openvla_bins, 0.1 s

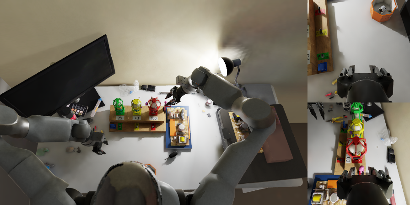R 71 -5 1285, -52 38 77, 0 -90 44, 41. L -262 256 1246, 24 44 86, -16 90 -42, 47. Camera 1305, 2 -44 -90

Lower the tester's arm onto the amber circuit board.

127 129 129 128 128 128 100 128 128 128 128 128 128 119
